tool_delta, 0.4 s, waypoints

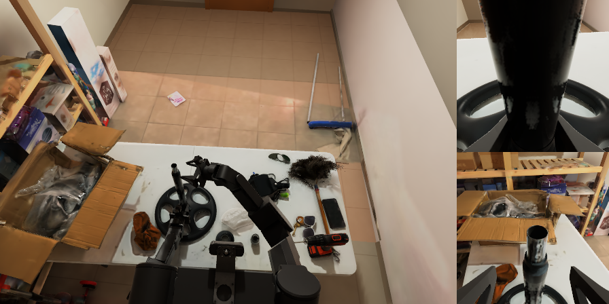R -163 985 570, -93 26 27, 28 -1 96, 66. L -218 1375 582, 14 25 96, 99 1 -15, 36. Camera 1474, 1 83 56, 100 -1 0

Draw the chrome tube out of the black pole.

R503502527500500500499 L497500499500497499464
